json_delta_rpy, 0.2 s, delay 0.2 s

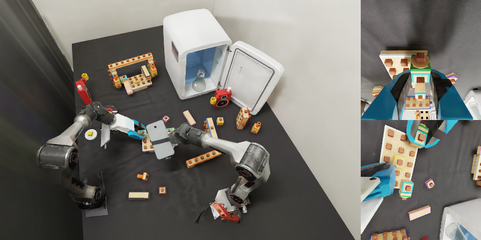R 252 17 55, 30 37 -88, 86 29 41, 0. L 305 115 75, 7 -51 -86, 99 11 1, 29. Camera -191 -45 1030, 51 -3 -86, -3 -100 1

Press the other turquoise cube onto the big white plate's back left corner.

{"left": {"position": {"x": 0.1, "y": -0.8, "z": 0.9}, "grip": 0.00}}
